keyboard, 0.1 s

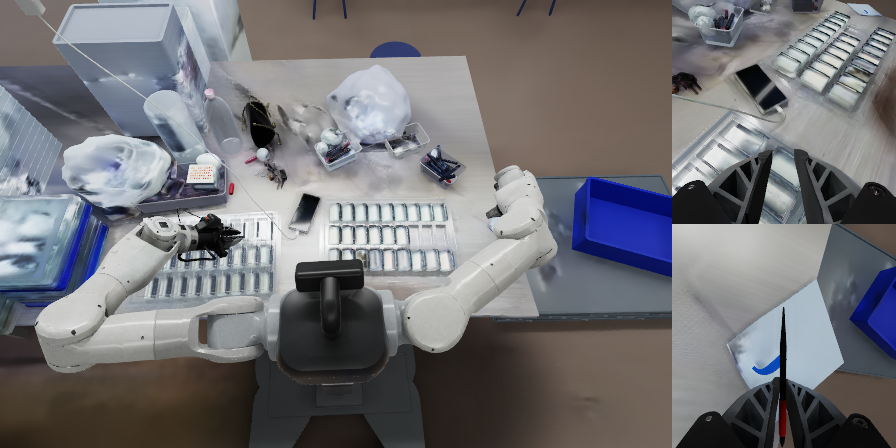R 582 1151 607, 30 95 9, 91 -31 26, 5. L -318 1028 488, 63 69 36, 57 -8 -82, 18. Camera 1232, -1 89 46, 100 2 0

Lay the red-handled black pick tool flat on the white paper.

R> d1 x5
